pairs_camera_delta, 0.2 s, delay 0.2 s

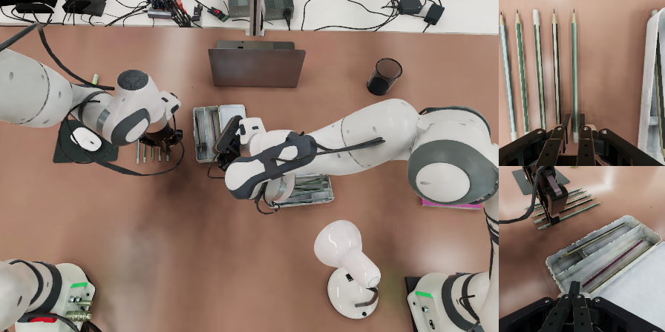R -99 -41 1033, -60 1 80, 45 -82 35, 1. L -273 -62 1051, -1 39 92, 99 -10 5, 15. Camera 965, 1 -39 -92

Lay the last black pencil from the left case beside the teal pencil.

R: position x=+3 y=+2 z=-2 rotation rx=-0.3 ry=+0.3 rz=-0.5 grip=-1 | L: position x=+38 y=-31 z=-64 rotation rx=-5.1 ry=-0.3 rz=-2.3 grip=+4
